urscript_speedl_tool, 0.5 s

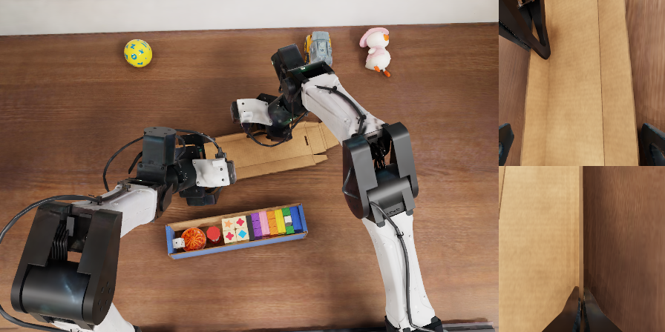R 6 879 424, -59 80 -10, -20 -2 98, 3. L -75 858 342, 55 68 49, 16 49 -85, 100. Camera 896, 0 93 37, 100 0 0

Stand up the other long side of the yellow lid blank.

speedl(in_tool([0.000, 0.001, 0.000, 0.01, 0.00, 0.00]), a=5) # right
rq_move(255) # right
speedl(in_tool([0.003, -0.013, -0.003, -0.01, 0.00, 0.01]), a=5) # left
rq_move(1) # left
